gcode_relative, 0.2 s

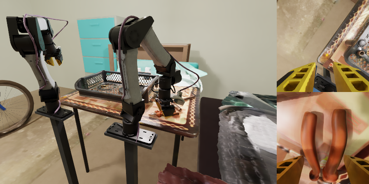R 196 -323 15, 1 -3 -100, -83 -56 1, 71. L 182 385 220, 30 20 -93, 57 -82 1, 31. Camera -414 -449 373, 85 37 -37, 40 -92 -1

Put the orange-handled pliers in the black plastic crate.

T1 G91 G1 X0.1 Y0.0 Z-0.3 A-0.1 B-0.1 C0.0 S68.2
T2 G91 G1 X0.0 Y0.0 Z0.0 A0.0 B0.0 C0.0 S31.6
